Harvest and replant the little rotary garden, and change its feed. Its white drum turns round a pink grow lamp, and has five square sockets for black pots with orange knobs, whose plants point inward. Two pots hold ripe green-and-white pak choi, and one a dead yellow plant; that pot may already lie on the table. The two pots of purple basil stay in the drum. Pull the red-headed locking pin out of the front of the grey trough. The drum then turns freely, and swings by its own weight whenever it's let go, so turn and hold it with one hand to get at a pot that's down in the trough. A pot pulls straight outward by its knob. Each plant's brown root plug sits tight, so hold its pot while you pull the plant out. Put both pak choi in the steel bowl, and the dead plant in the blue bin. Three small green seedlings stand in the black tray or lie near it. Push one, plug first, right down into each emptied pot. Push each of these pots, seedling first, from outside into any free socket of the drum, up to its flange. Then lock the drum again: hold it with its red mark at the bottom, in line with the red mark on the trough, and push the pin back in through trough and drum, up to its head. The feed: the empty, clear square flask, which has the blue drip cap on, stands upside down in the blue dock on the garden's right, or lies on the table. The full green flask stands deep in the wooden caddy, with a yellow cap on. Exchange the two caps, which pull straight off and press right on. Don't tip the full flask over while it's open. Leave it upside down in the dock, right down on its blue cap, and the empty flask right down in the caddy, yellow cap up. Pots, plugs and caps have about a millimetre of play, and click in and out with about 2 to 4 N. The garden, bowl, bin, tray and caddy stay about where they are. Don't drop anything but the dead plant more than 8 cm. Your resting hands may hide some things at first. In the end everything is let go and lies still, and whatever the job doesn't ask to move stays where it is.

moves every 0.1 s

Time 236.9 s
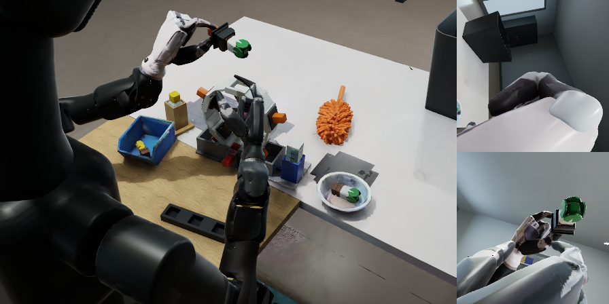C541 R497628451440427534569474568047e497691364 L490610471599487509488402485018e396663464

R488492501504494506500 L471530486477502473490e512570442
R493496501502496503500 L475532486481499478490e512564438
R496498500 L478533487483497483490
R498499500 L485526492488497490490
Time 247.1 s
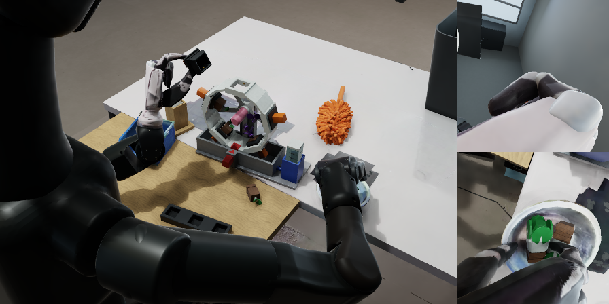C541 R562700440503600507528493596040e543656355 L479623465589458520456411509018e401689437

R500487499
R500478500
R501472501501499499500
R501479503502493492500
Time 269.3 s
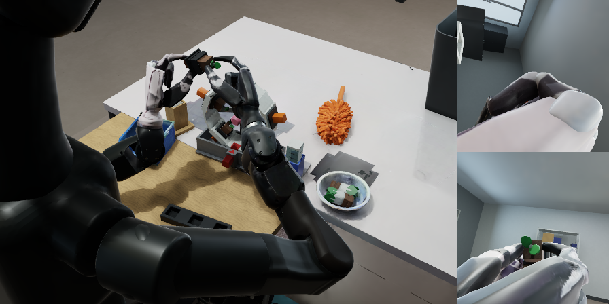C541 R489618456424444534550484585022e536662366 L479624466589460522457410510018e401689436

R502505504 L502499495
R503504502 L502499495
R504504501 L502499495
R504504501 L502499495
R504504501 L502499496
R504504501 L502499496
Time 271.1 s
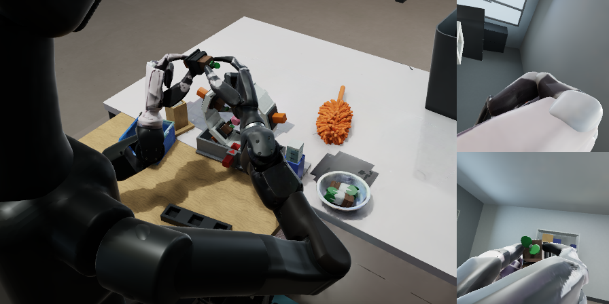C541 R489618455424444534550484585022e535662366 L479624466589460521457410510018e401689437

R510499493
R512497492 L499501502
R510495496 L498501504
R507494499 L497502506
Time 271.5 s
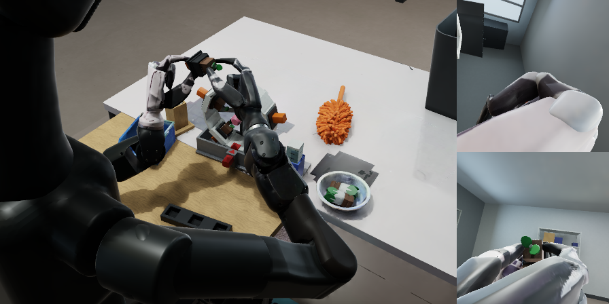C541 R490618453424445534549485586022e537662364 L480624464590460519457410510018e401689437

R505495503 L497502507
R505496505 L497501506
R505498506 L498502505
R505499506 L499502503
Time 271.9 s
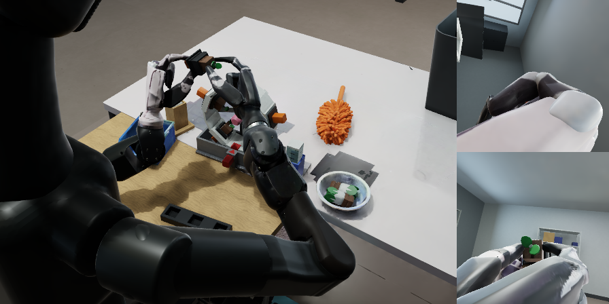C541 R490617455424445534549486586022e536661365 L479624465589460520457410510018e401689437

R505500506
R504500507
R503501507
R501501506 L500499498
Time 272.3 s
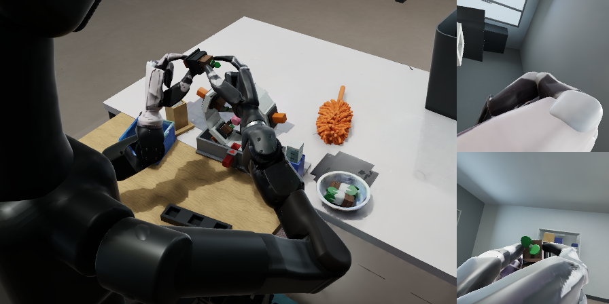C541 R489618457424444534549485586022e535662367 L479624467589460522457410510018e401689437

R502501504 L501499497
R505501504 L501499496
R505501503 L501499496
R505501503 L501499496
R505501503 L501499497
R505501503 L501499497
R505501503 L501499497
R505501503 L501499497
R505501503 L502499497
R505501503 L502499497
R505501503 L501499497
R505501503 L501499497
R505502503 L501500497
R508500500 L502500497
R511498497 L501500497
R514496493 L501500497
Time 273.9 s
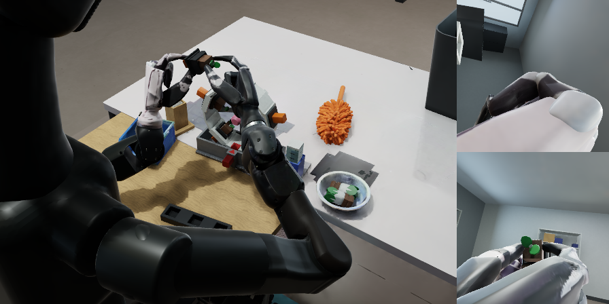C541 R489618456424445533548485586022e536662366 L478624466589459521457410510018e401689437

R517495490
R520493489 L501500502
R521491489 L499500505
R516489489501503501490 L497500507
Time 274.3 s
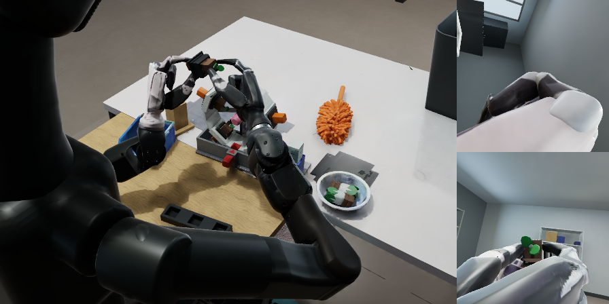C541 R491617452423446533547486587022e538661362 L480624463590459518457410510018e401689436

R510488489502503501490 L496501509
R503490491502503501490 L497502507
R498492492 L500503505
R496494496 L502503501
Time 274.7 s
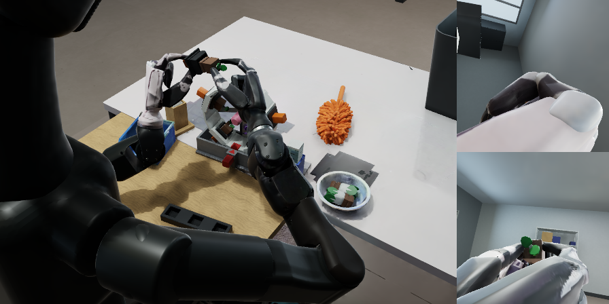C541 R492616450425445536551487585022e539660361 L479623465589458520456411509018e401689436

R495495499 L502503501
R497495500 L502503501
R498495499 L502503500
R499494497 L502502499
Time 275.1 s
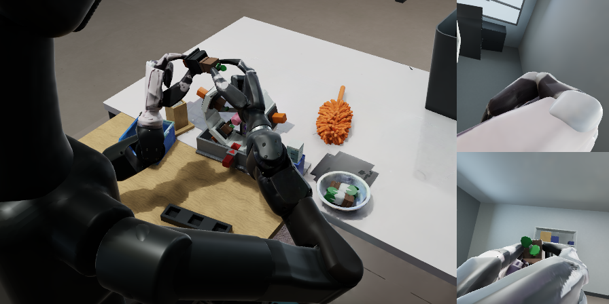C541 R492616451425445537552487585022e539661361 L478623465589459521456411510018e401689436

R499494497
R498493497
R499494497
R499495497
R499496498
R500497499
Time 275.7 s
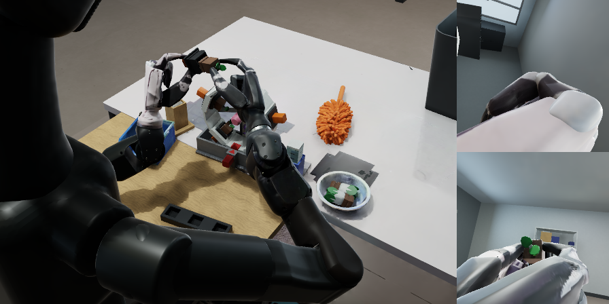C541 R492616450425445537551486585022e539661361 L478623465588458521456411509018e401689436

R500498499
R500498499
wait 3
R500499501499498499490
R500499503498498498490
R500500505498498497490
R501501507497498497490
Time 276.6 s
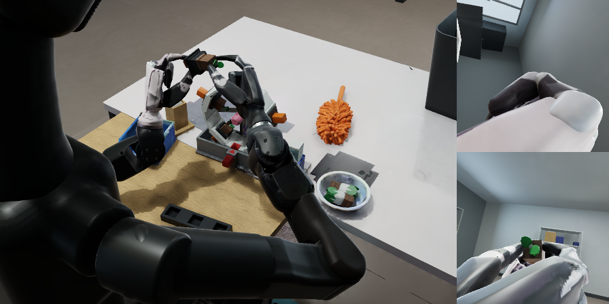C541 R491614450422447533547485587022e540659362 L479624465589459521456411510018e401689436

R502503508496499497490
R502504509497500498490
R501505509
R501507510
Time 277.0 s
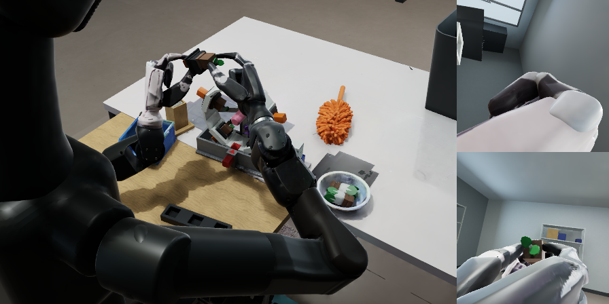C541 R491614452421449533546485587022e540657363 L478624467589459522457410510018e401689437

R500508510 L500498497
R500509511 L500498496
R498510511 L501498496
R495511511497501499490 L501498495
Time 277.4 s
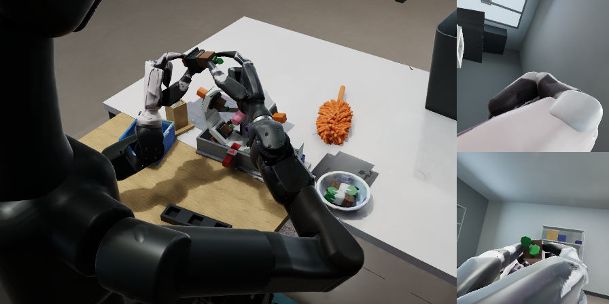C541 R491614454421448532546484587022e539658365 L478624468588459524456411510018e400689437

R496511509496500499490 L502498493
R497511507496500499490 L503498492502503500490
R498511507496500499490 L504498492502503500490
R498511507496501500490 L504498491502503500490
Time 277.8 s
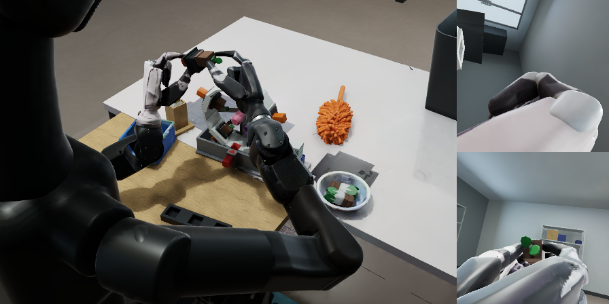C541 R490614454421448532546484587022e539658365 L477624468588460524456411510018e400689437

R498511507496501500490 L504497491502503500490
R498511506496500499490 L504497491502503500490
R498511506496500499490 L504497491502503500490
R499510506496500499490 L504497491502503500490
R499510506496500499490 L504497491502503500490
R499511506496501499490 L504497491502503500490
R499511506496501499490 L504497491502503500490
R498511506496500499490 L504497491502503500490
R498511506496500499490 L504497491502503500490
R499511506496501500490 L504497491502503500490
R502509503496501500490 L504497491502503500490
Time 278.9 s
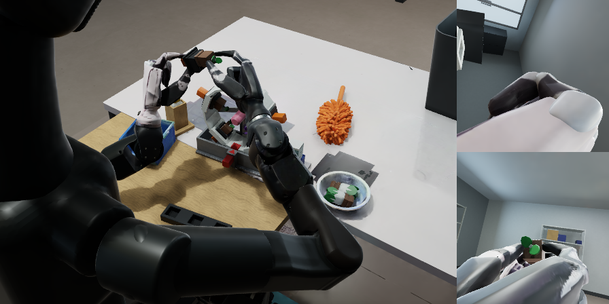C541 R490614454421448532546484587022e539658365 L477624468588460524456411510018e400689437

R504507499496500499490 L504497491502503500490
R509505496496500499490 L504498491
R512503494497501499490 L503498493
R512501494498502500490 L502498497
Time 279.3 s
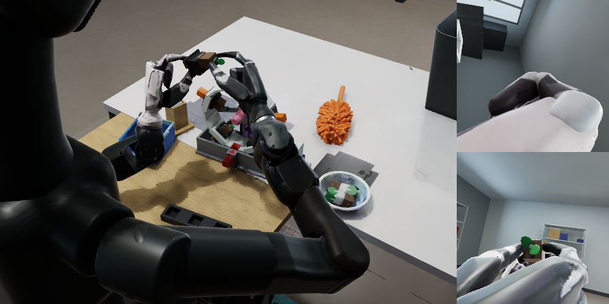C541 R492613451420449532545484588022e541656362 L479624465589459520457410509018e400689437

R511500493497502500490
R507501495497502500490 L498500504
R503501496 L498501505
R502503502 L498501505
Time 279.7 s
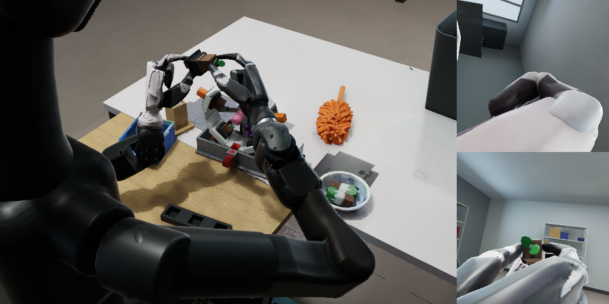C541 R491613449420450532544485588022e542655360 L479623464589459519457410509018e401689437

R503505506 L499501504
R504506509 L499501503
R503507509 L499501502
R502507509
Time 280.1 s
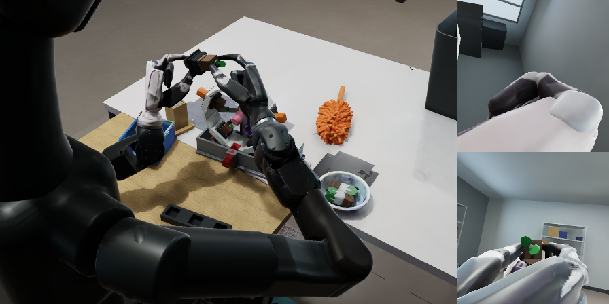C541 R492614451420450533546486588022e541656361 L479623465589459520457410509018e401689437

R502506509
R499507508
R497507508
R498506506
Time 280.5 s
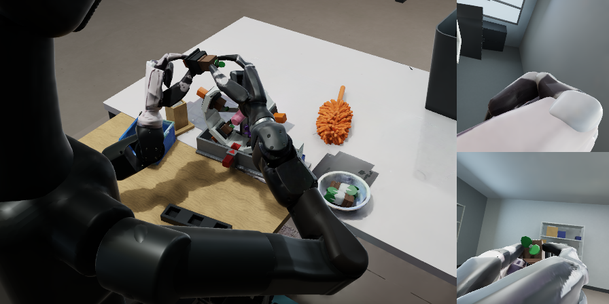C541 R491616453420450534546486588022e540657363 L479624465589459520457410509018e401689437

R499504504
R500503503
R501503502
R501503502
R501503502
R501502502
R501502501
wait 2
R497502504
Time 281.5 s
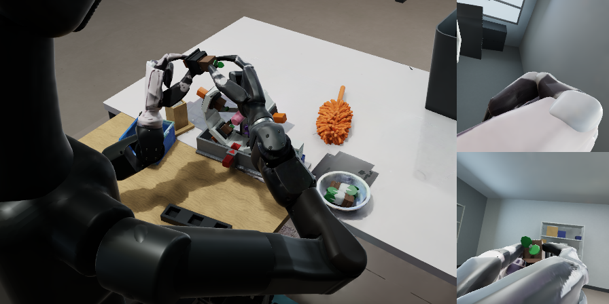C541 R491616453420450534546487588022e540657364 L479624465589459520457410509018e401689437

R494504507
R492504508
R492503508
R495502505
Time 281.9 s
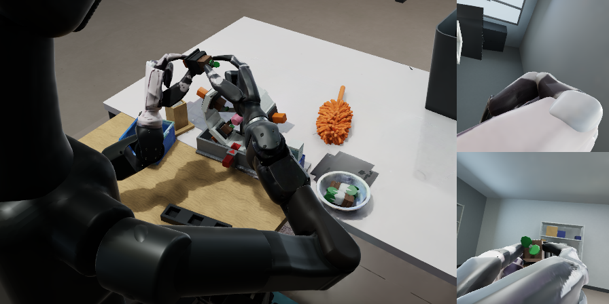C541 R489617456421450534547486587022e538658366 L478624466589459521457410509018e400689437

R497501502
R498501501 L501500498
R498501500 L501500498
R498502500 L501499498
R498502501 L501500498
R498502501 L501500498
R498501500 L501499498
L501499498
L501499498
L501499498
L501500498
hold
R500501501500500500537
R500501501500500500537
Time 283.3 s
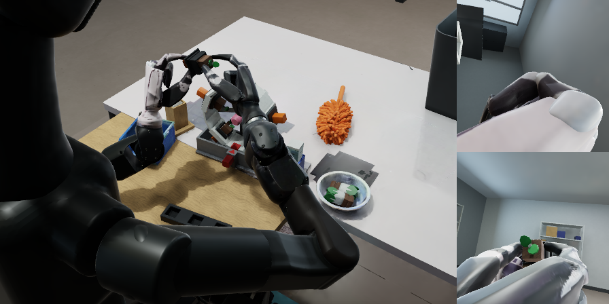C541 R488618456420450534546487588037e538658367 L479624465589459519457410509018e400689437

R500501500500500500523
R505495499502501501506 L497500508499497499490
R505495499 L497500508499497499490
R503497499 L498500505
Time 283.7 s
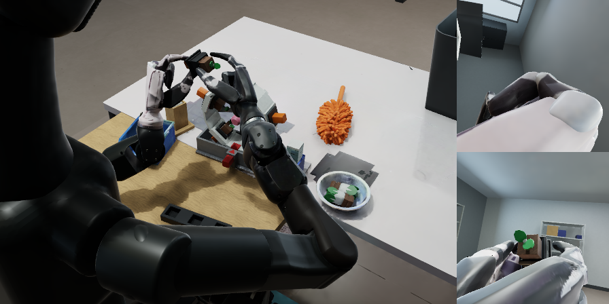C541 R487618457420450534546487588050e537659367 L479624464589459519457410509018e401689437

R502498499 L498500503
R506499496 L499500502
R511500493
R520503488
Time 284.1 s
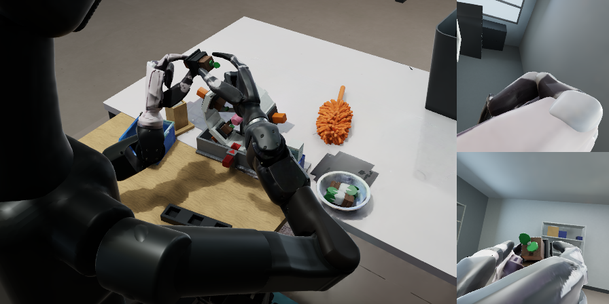C541 R489618455420450533545486588050e539658365 L479624465589459520457410509018e401689437

R526504484 Le505506487
R529505484499501499500 L503500501502501503490e504504491
R528505484500501498500 L506502503503501507490
R524508492503503489500 L514500506510501515490
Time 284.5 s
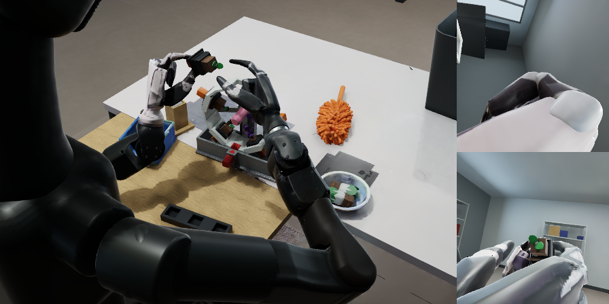C541 R498619449418453532545482588050e543657357 L481624466592464518463408507018e401688437

R521512499505505481500 L519498508515502521490
R529523507503507473500 L524493511521502526490
R536532513500509467500e508487496 L527492513525500530490
R544539517495511471500e505490498 L526491515526499532490
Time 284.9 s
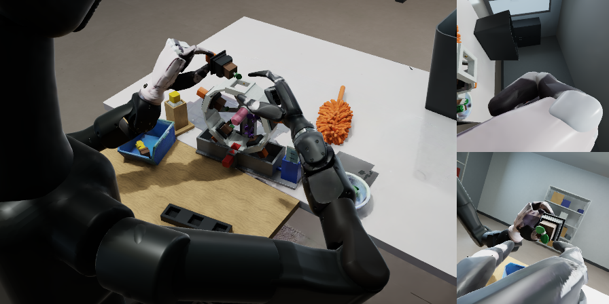C541 R510631452409487540541462583050e546652354 L492624470599498511500402482018e396675454

R546540518492511478500 L525490515526498532490
R545544517488510483500 L523489517525496532490
R544545515486508487500 L521488517524494532490
R542547511484507491500 L518488517523492532490
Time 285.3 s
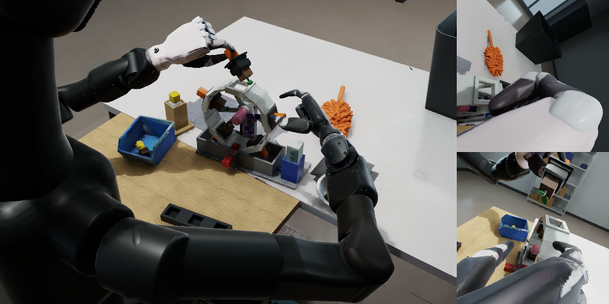C541 R527650458415516550544467584050e547649355 L501625477589540523546422457018e395652470

R541549508482506494500e497501511 L516487517523491532490
R536550503480505497500e495502513 L512487515525491530490e513425519
R533549502480505500500 L510486513527490528490e515424513
R526541501483504500500 L506487510527492526490
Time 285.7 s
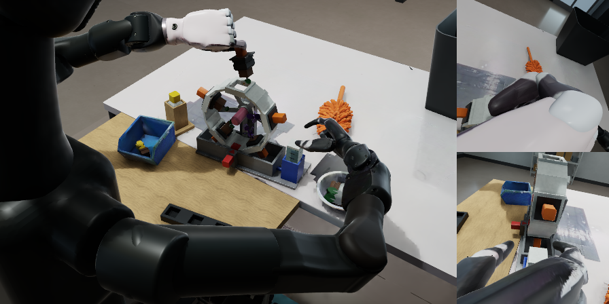C541 R542670459419533549548488587050e546649359 L506625482561563549578466447018e399627476

R520533501485504500500 L504487507527494523490
R511521501490503500500 L502490504522496517490
R507513501493502500500 L502493502517498513490e509459496
R503506501496501500500 L502509500510500507490e503476498
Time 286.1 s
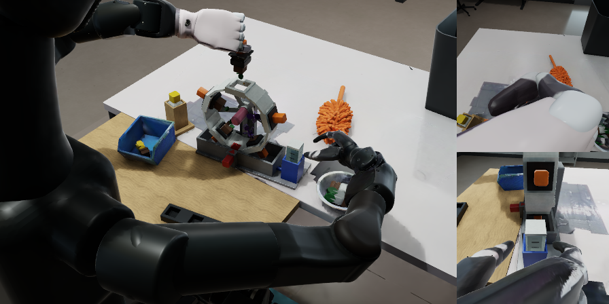C541 R547678458421539547551499586050e545648363 L506625484544560566585497447018e404612476

R501502501 L500519502506500502490
L498525503
L497530502
L498523502e498500500
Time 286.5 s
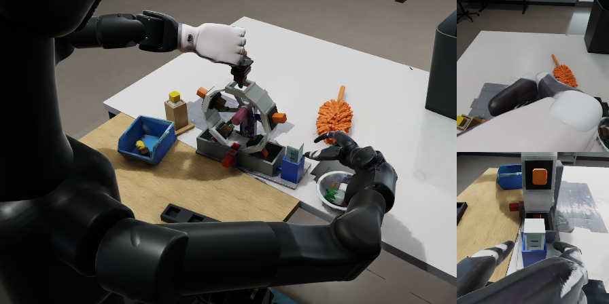C541 R547678459421540547551500586050e545647363 L506634484543558569585500447018e403613476

L499516501e499494500
L498508502
L500504501
L500502501
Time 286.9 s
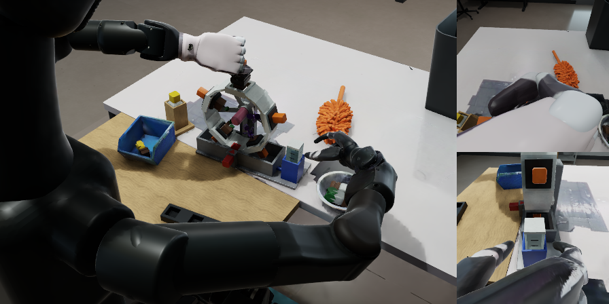C541 R547678459421540547551501586050e545647363 L506637484543558569585501447018e403612476

hold
hold
hold
L500502500500501500490
L499503500499502499490
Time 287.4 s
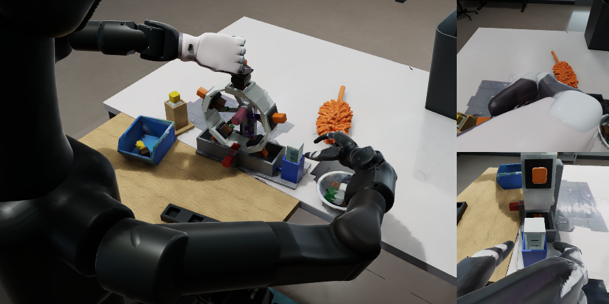C541 R547678459421540547551501586050e545647363 L506638484544558568584500446018e403613476

L498504500498502499490
L497505501498502499490
L498505503
L499506505e499495500
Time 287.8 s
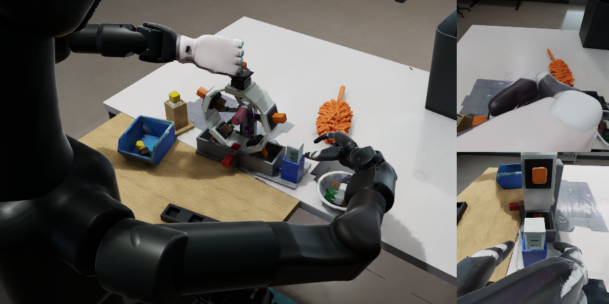C541 R547678459421540547551501586050e545647363 L506639484548559565582497443018e402614477

L499507505e500494500
L499505505
L498508503
L498509500
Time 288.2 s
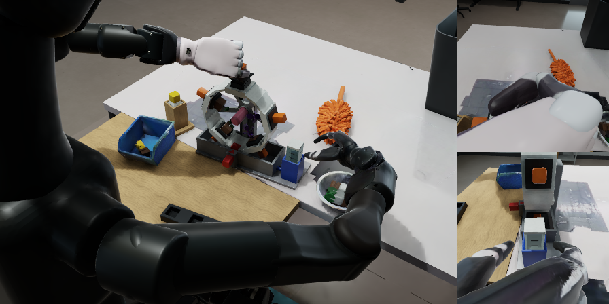C541 R547678459421540547551501586050e545647363 L506641485547559566582497443018e402613476

L499508499
L499504500
L499503500
L500502500
L500502499
L499502500
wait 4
L500504499
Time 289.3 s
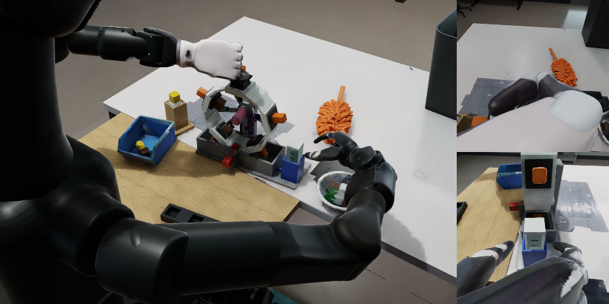C541 R547678459421540547551501586050e545647363 L505642485547559566583497444018e401614477

L500507499
L500510500
L500512501
L500512500
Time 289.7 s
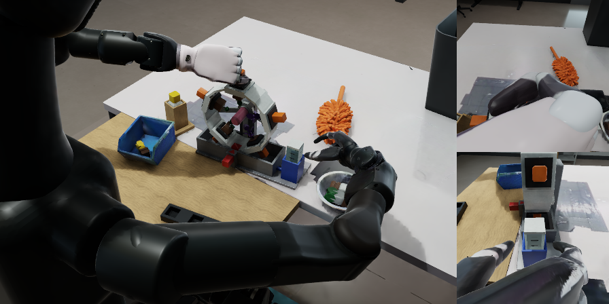C541 R547678459421540547551501586050e545647363 L505645486547558566583498444018e401616477

L500509500
L500505500
L500503500
L500503500
